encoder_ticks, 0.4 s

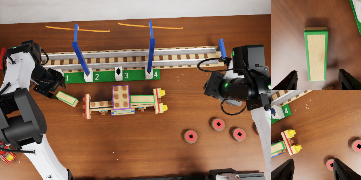R joints 2 74 83 -75 -5 25, 281 -227 257, 39 11 -92, -34 -91 -25, 48. L joints 14 124 99 -75 10 -45, 368 314 64, -12 -22 -97, 87 -50 0, 51. Camera 29 22 899, 37 -1 -93, -4 -100 0
2070,2895,2987,1195,1990,2335,48,2211,3461,3171,1199,2160,1533,51

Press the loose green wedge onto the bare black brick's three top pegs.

2070,2895,2987,1195,1990,2335,48,2204,3466,3138,1232,2160,1528,50
